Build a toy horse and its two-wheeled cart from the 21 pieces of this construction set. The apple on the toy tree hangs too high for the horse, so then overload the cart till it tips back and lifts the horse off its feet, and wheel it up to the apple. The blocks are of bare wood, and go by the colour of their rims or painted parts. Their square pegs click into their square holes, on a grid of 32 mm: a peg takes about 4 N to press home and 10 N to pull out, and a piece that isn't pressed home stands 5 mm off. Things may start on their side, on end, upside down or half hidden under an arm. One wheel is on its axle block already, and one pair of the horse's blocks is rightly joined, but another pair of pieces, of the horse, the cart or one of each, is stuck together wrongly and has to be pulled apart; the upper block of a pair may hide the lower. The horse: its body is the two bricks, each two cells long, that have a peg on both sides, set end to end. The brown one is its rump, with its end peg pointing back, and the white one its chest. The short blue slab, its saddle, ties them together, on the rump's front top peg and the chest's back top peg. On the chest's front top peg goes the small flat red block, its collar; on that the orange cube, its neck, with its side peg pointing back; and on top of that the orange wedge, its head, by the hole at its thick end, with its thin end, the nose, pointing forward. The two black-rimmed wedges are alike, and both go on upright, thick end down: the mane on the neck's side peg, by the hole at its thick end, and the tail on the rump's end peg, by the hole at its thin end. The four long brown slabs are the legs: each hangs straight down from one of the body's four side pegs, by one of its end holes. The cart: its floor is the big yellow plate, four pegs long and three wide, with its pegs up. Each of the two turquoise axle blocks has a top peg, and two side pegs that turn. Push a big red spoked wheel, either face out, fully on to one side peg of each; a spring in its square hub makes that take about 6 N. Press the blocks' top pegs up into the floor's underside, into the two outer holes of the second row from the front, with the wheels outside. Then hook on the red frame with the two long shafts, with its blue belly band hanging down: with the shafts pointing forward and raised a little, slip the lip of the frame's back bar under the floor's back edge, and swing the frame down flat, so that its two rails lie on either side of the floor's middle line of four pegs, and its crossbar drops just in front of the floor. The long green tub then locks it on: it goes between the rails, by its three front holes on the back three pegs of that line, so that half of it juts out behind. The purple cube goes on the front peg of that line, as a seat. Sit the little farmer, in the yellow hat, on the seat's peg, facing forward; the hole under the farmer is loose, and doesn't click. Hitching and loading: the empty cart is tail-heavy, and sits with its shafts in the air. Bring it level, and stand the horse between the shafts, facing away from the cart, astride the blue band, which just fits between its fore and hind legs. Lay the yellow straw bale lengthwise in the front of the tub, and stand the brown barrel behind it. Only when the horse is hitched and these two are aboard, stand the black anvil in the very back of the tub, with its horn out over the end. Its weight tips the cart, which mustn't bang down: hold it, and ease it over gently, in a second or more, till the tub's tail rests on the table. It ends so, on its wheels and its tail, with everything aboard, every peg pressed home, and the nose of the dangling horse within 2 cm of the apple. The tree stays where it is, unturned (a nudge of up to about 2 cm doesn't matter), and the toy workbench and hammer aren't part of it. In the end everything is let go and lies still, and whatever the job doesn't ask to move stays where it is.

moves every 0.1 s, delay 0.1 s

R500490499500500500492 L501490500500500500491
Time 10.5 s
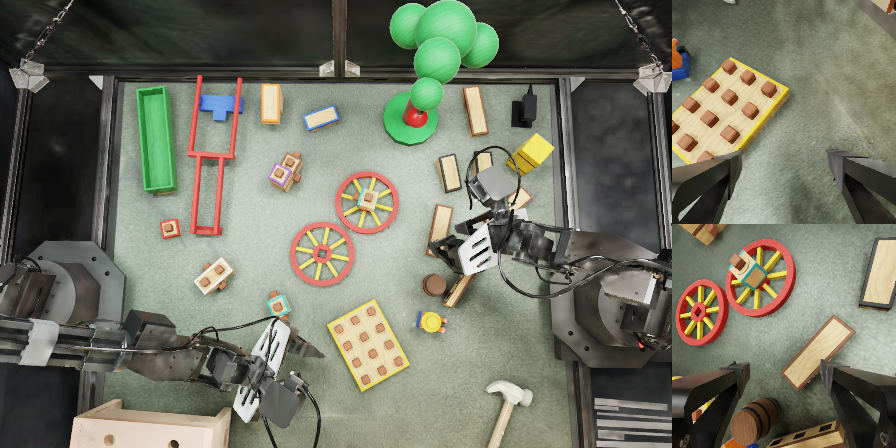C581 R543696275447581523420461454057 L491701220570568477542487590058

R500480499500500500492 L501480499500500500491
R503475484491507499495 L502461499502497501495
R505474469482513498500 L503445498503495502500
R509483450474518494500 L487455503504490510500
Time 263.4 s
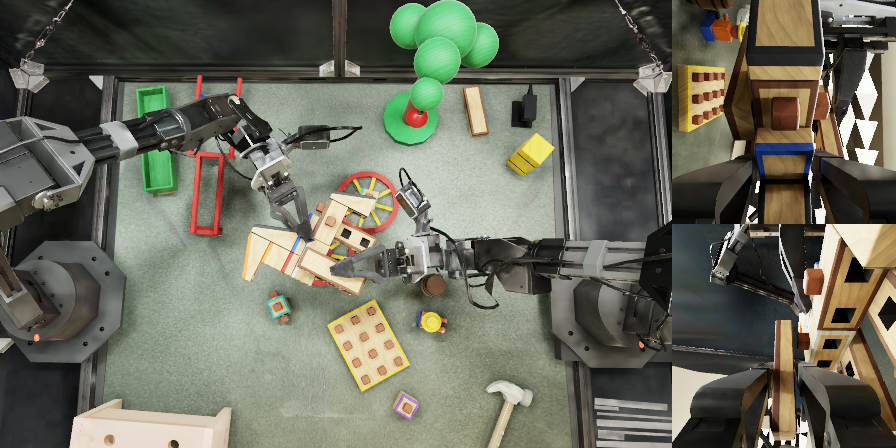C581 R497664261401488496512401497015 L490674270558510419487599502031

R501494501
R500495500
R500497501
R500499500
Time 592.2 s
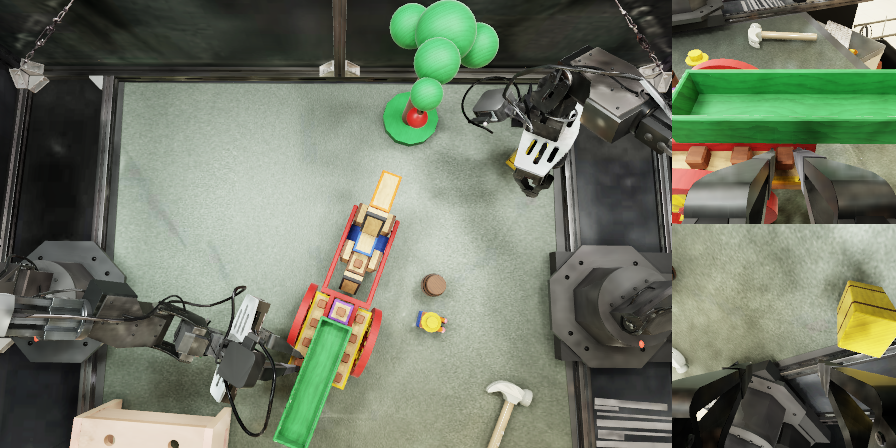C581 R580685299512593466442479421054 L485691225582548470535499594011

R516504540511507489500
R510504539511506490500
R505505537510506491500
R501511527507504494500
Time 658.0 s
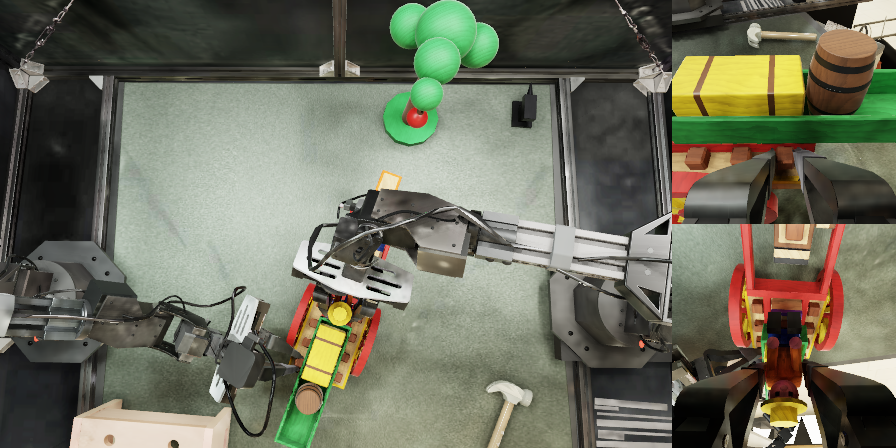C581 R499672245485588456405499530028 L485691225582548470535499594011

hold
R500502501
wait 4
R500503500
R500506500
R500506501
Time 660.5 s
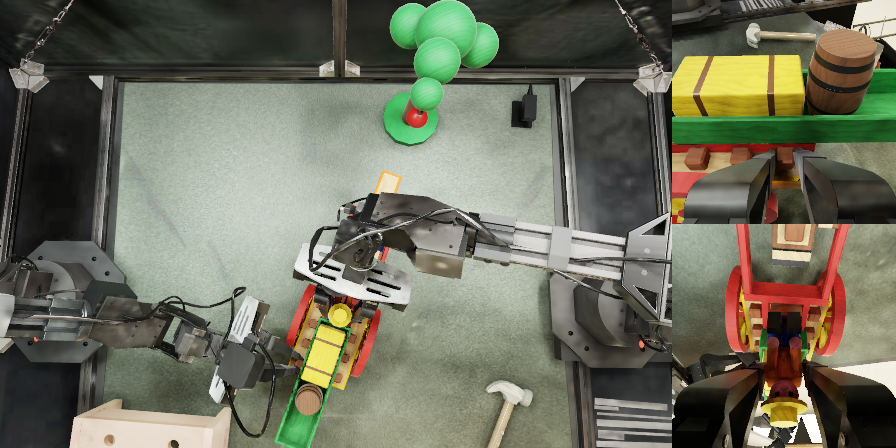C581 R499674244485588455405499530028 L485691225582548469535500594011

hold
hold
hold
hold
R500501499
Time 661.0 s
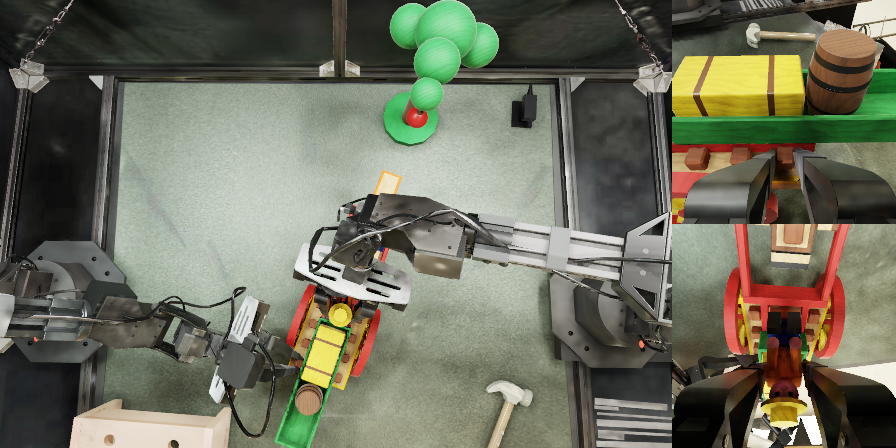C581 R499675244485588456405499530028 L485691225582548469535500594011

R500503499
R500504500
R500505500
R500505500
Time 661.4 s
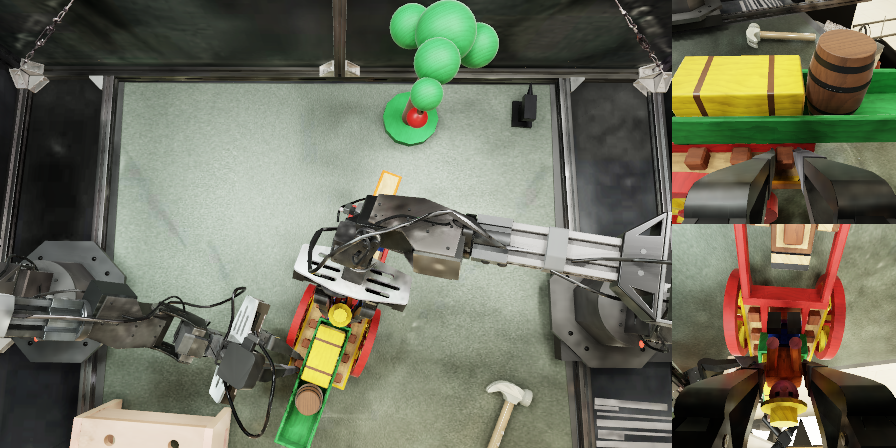C581 R499676244486589456405499530028 L485691225582548469535500594011

R500505500
R500504500
R500505499
R500505500
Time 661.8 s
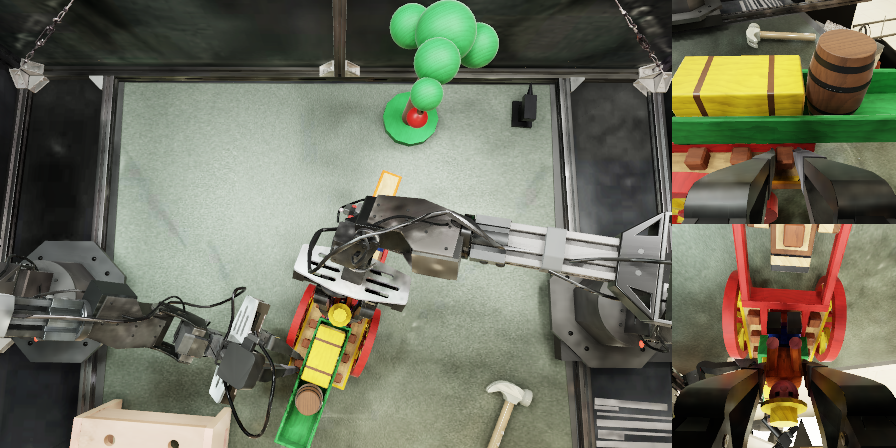C581 R499677244486589456405500530028 L485691225582548469535499594011

R500500500
hold
R500499500
hold
R501499500500500500518
R500499500500500500518
R500500500500500500515
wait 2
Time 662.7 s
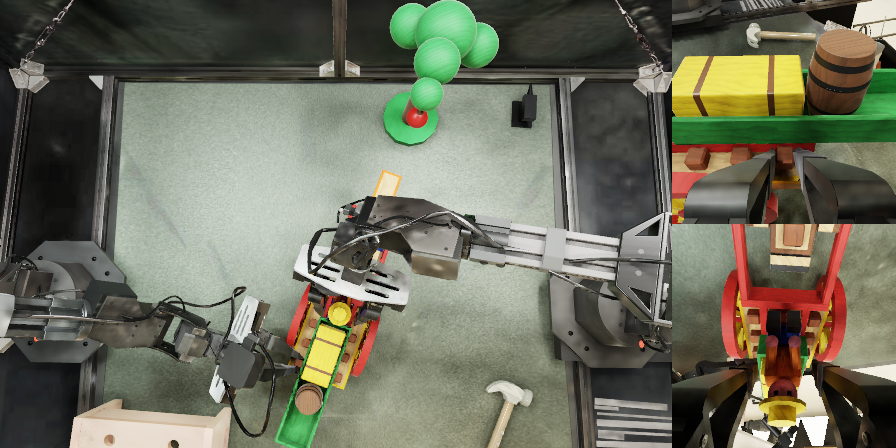C581 R499677244486589456405500530044 L485691225582548470535499594011

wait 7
R501492504
R502484508
R502475514
R503468519
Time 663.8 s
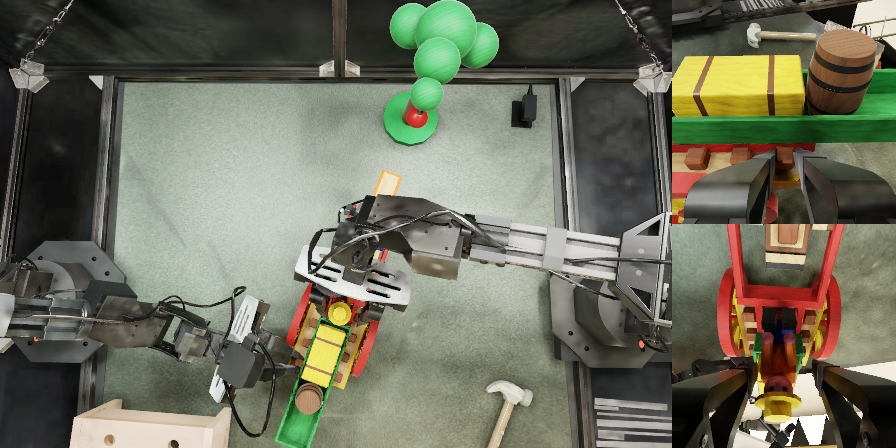C581 R500675245488589455404502529044 L485691225582548470535499594011

R508467524502501503500
R514468527503501504500
R525480520502503503500
R535492512501504502500
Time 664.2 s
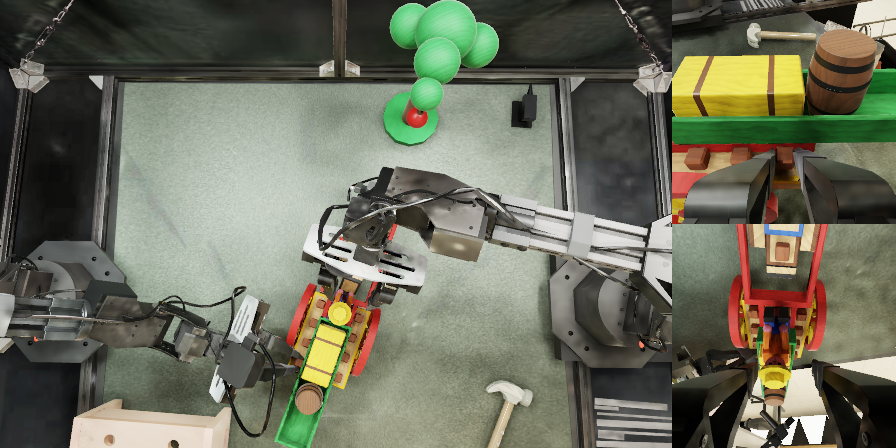C581 R505665251486589457405499530044 L485691225582548470535499594011

R532500506501504500500
R529510508501505500500
R530518512502506499500
R531522515503507499500
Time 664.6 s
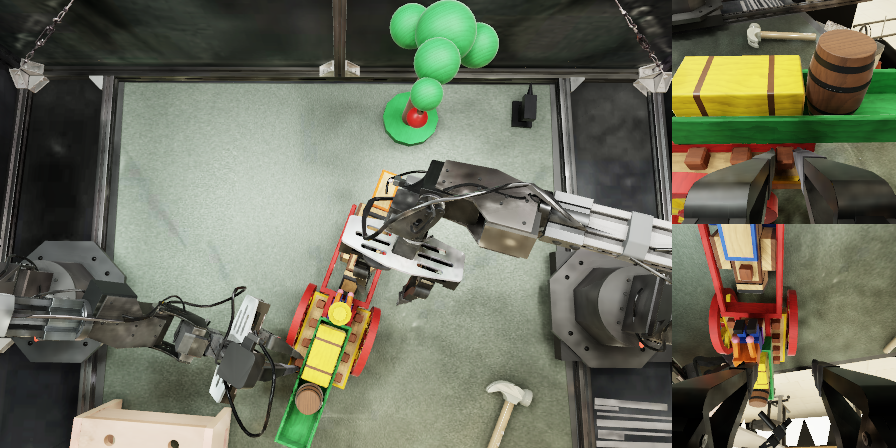C581 R516668253484589458406499535044 L485691225582548470535499594011

R528524522505507498500
R525524527506506498500
R520520524505504498500
R518519527506504498500
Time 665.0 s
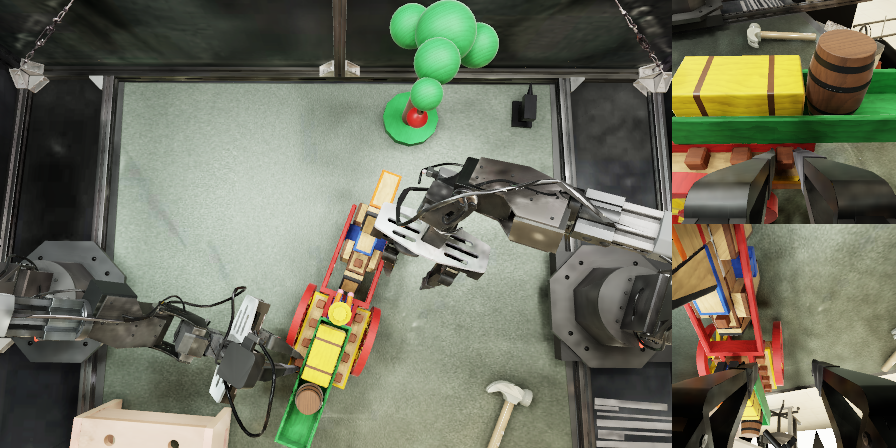C581 R525675260483592464409499541044 L485691225582548470535499594011

R519519531507503498500
R517517529506503498500
R518517531506502497500
R520518532506502497500
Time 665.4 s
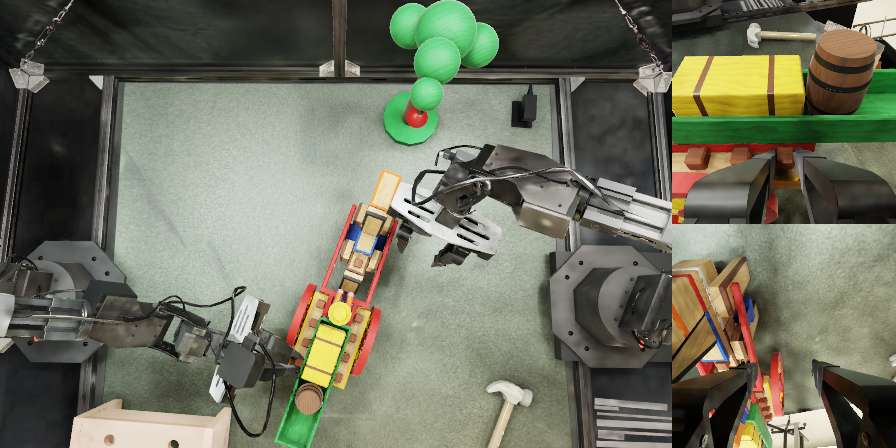C581 R530681269484594471410498544044 L485691225582548470535499594011

R522519534506502497500
R523519535506501497500
R524519536506501496500
R522517532505500496500
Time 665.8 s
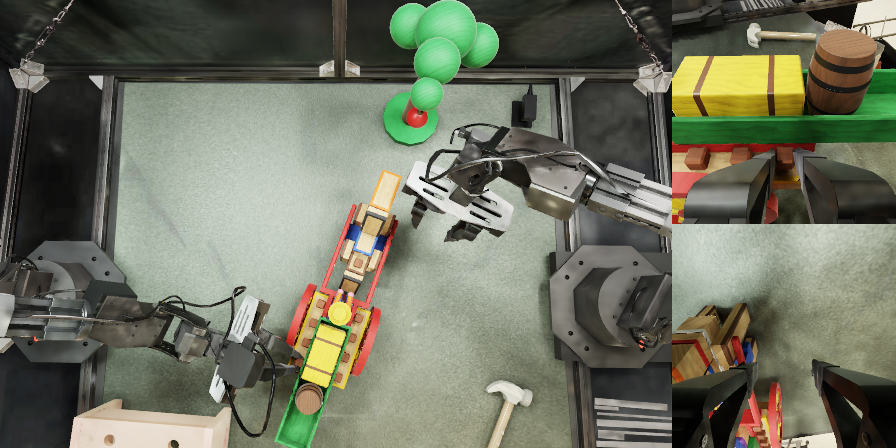C581 R537686280486597479410497544044 L485691225582548470535499594011

R521517533504500496500
R521516535504499497500
R520515533504498497500
R521512535505496498500
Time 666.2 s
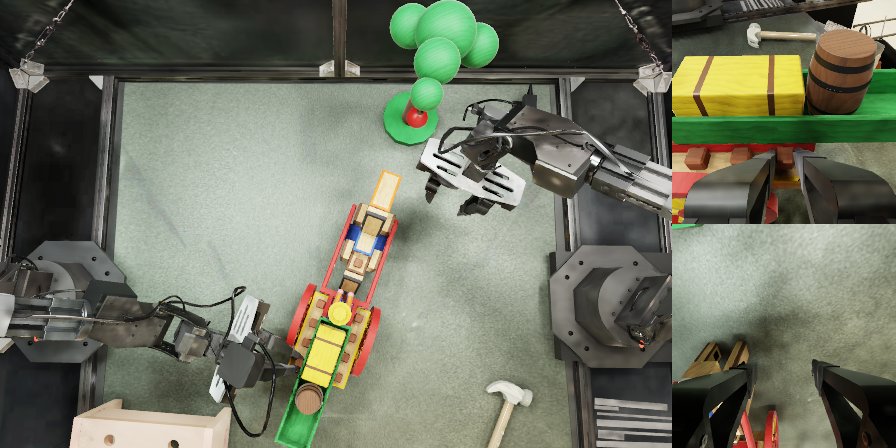C581 R544689291489598484410497543044 L485691225582548470535499594011

R522511536505494498500
R520509533504495499500
R520506533505494499500
R521506535506493499500
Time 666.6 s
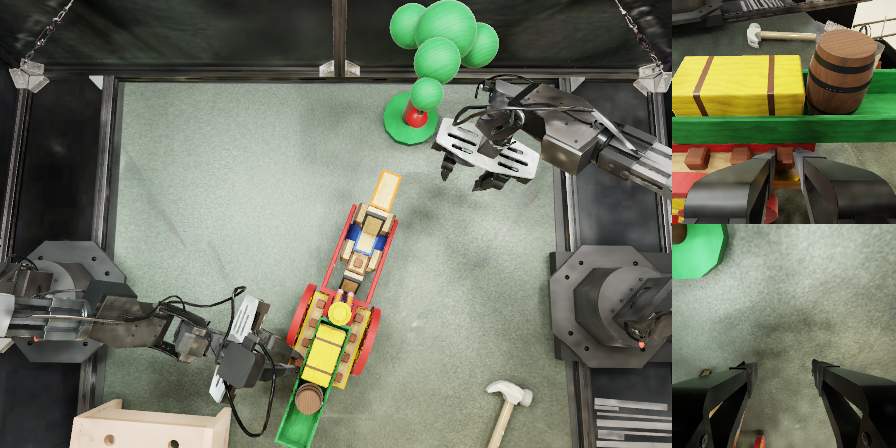C581 R551692300491599488406496535044 L485691225582548470535499594011

R524505538506492499500
R526506539506493499500
R518504528504496499500
R519504527504496498500
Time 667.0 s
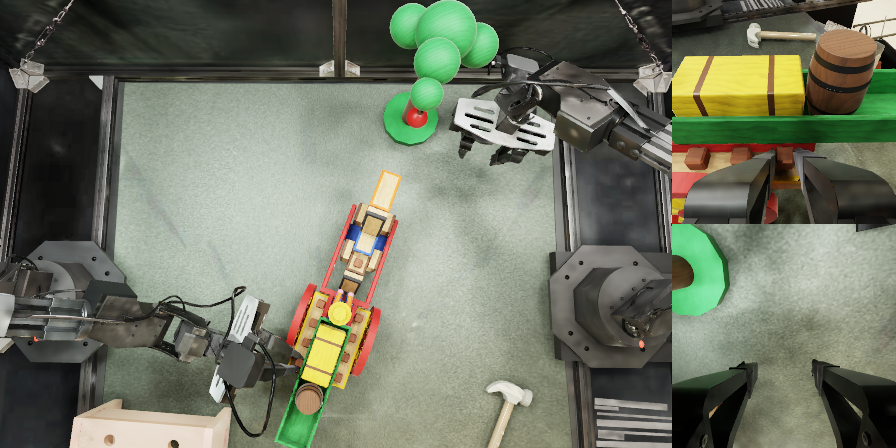C581 R559693311493599493404495527044 L485691225582548470535499594011

R523505529505494498500
R528506533505494498500
R532506535505495498500
R533506533504495497500
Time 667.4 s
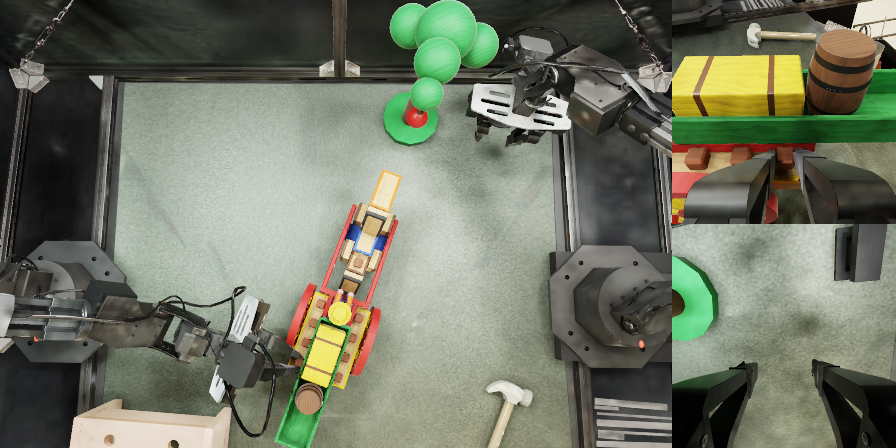C581 R567695320495600498402495518044 L485691225582548470535499594011

R533506533504495497500
R524505525503497498500
R523505522503498498500
R522504520503498498500
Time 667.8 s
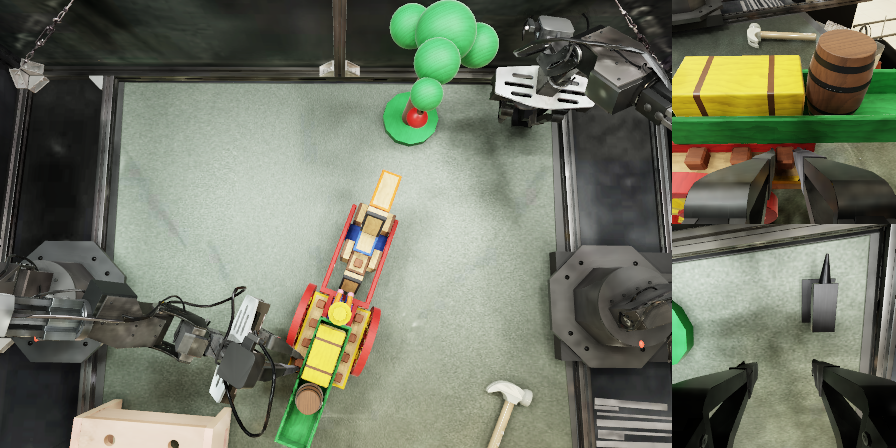C581 R576696327497600501401497513044 L485691225582548470535499594011

R521504519502498498500
R520503517502499498500
R517503515
R515503513502499499500
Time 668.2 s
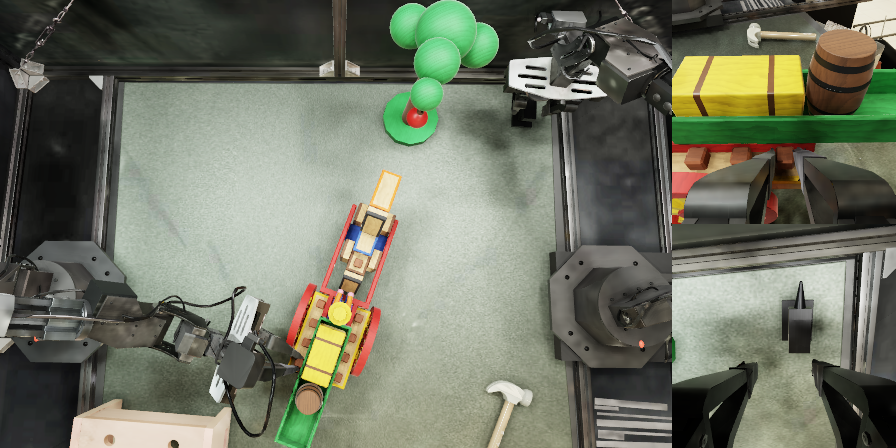C581 R582697331499600502401499511044 L485691225582548470535499594011

R511502511
R507504509
R504506508
R504508509
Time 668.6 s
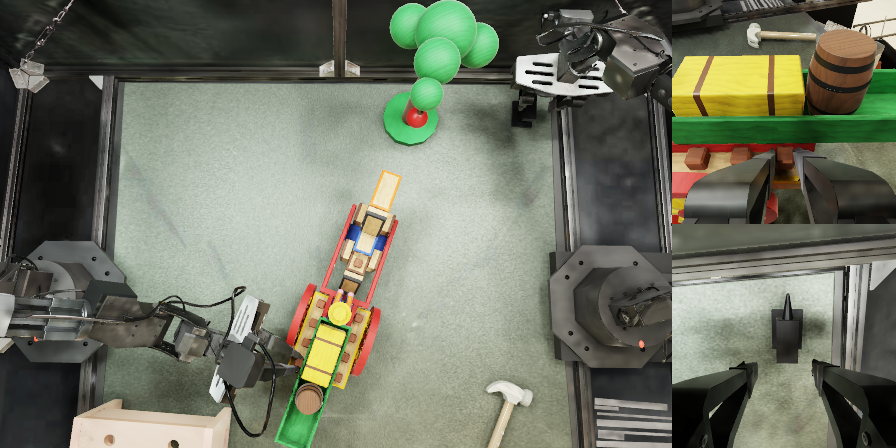C581 R585698333500600503401499510044 L485691225582548470535499594011

R505508510
R505509509
R504507508
R503504507
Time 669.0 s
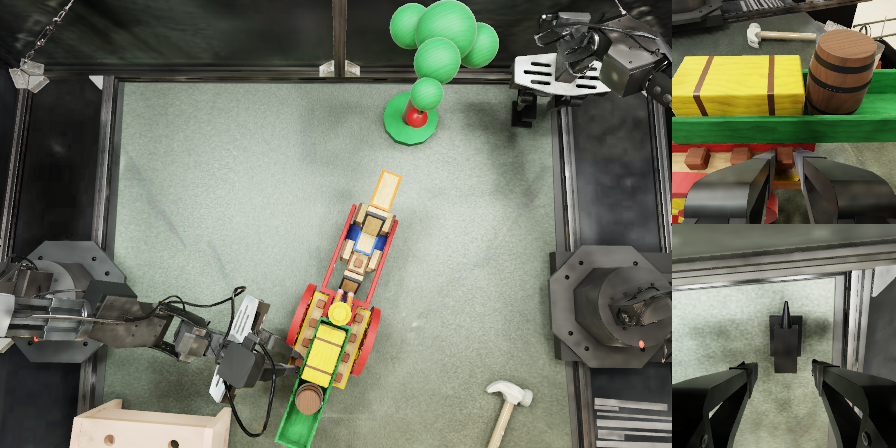C581 R585700334500600503401499510044 L485691225582548470535499594011

R503501506
R503501506
R504501505
R503501505
R502500504
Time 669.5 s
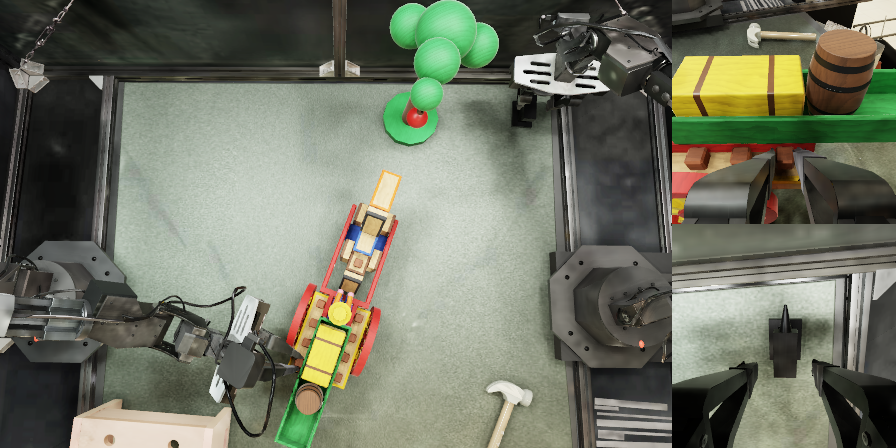C581 R585701335500600503401499510044 L485691225582548470535499594011

R502500503
hold
hold
hold
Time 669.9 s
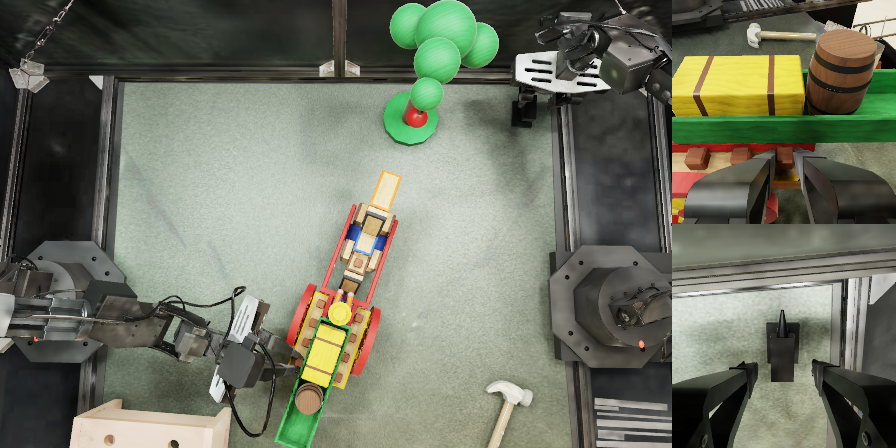C581 R586701336500600504401500510044 L485691225582548470535499594011

hold
R500503500
R499505502500499499500
R500508502
R500507501
R500507502
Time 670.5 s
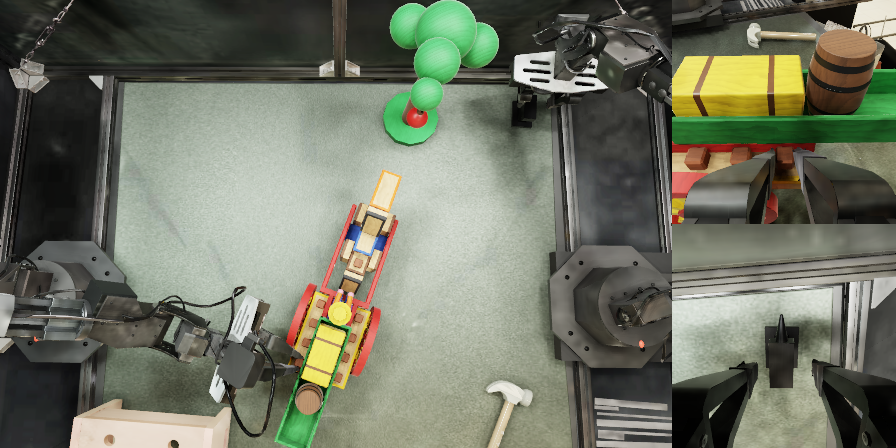C581 R586703337501600504400500510044 L485691225582548470535499594011

R500508502
R499508502
R499507502
R500505502
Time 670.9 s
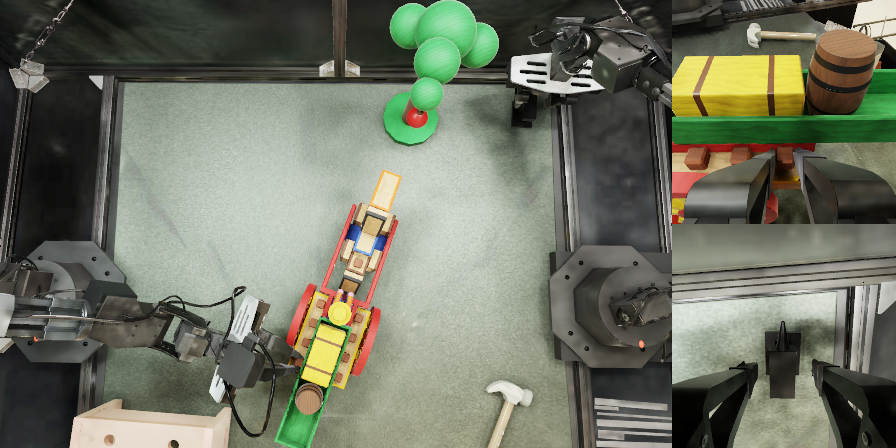C581 R586706337501600503400500509044 L485691225582548470535499594011

R500505502
R500504501
hold
hold
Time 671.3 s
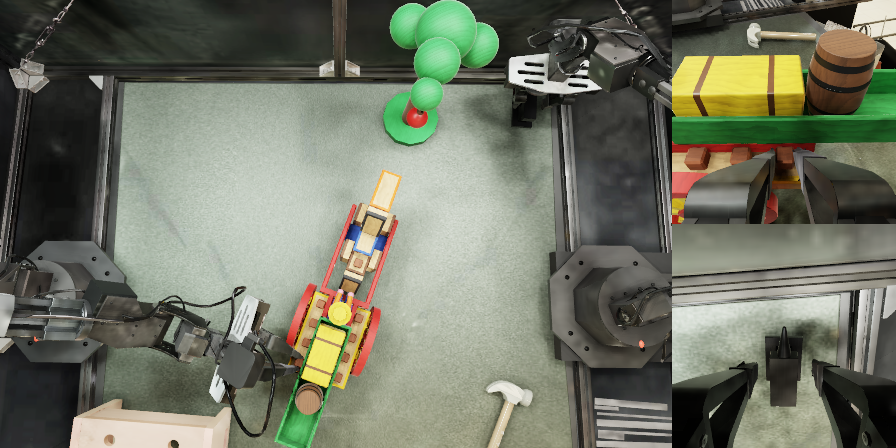C581 R586707338501600504400500509044 L485691225582548470535499594011

hold
hold
R501500500500500500460
R501500500500500500460
R501500500500500500470
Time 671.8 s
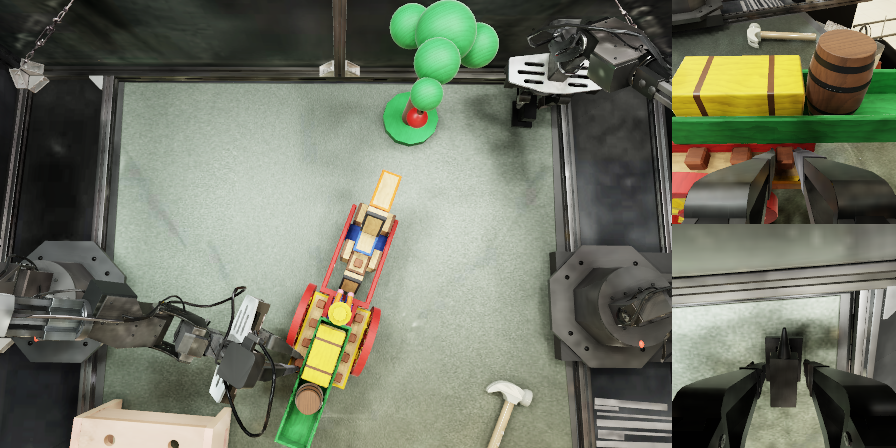C581 R586707338501600504400500509022 L485691225582548470535499594011

R500500499500500500479
R500500499500500500479
R500500499500500500479
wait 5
R500493495
R501487489
R500478484
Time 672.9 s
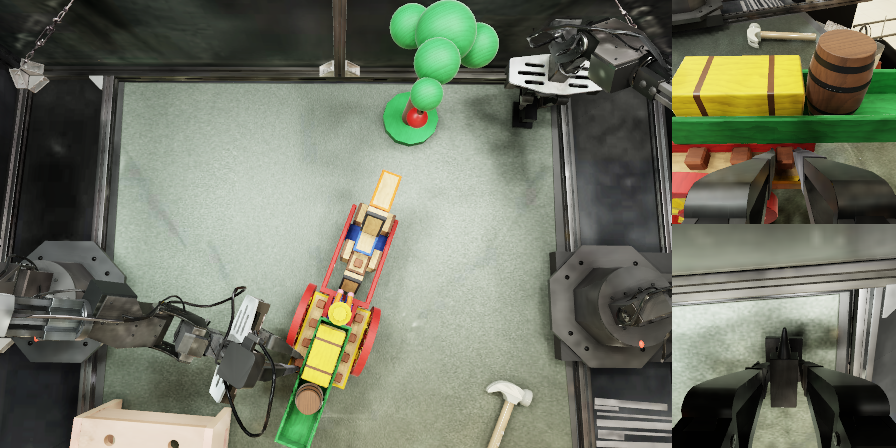C581 R586706336501600503400501509022 L485691225582548470535499594011

R498472482
R495476472500499501490
R491481462499497501490
R487484445496492500490
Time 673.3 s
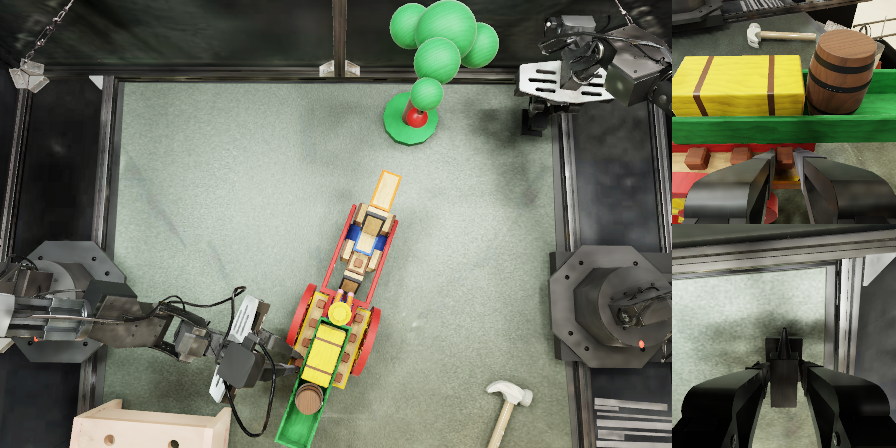C581 R587699328501600503400501509022 L485691225582548470535499594011

R484484434493489500490
R482482427490483500490
R482481425488479501490
R483479426487474501490
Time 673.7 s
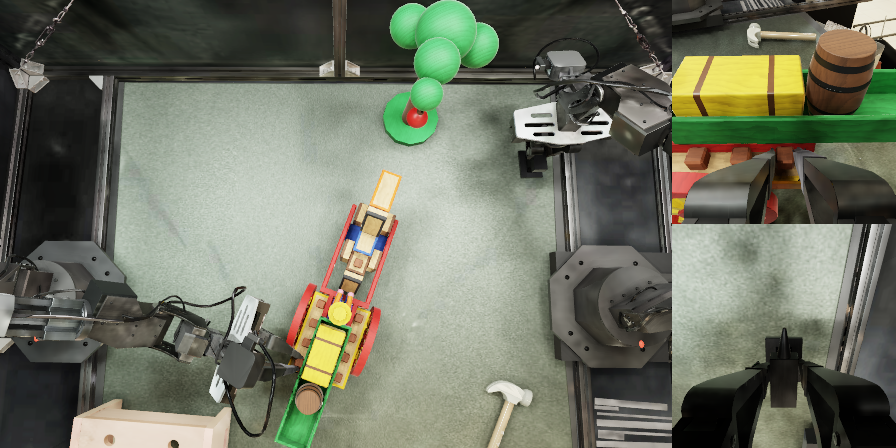C581 R582694308501600495400501495022 L485691225582548470535499594011

R483477427485472501490
R484473429484467501490
R485470431483463501490
R486467437484460501490
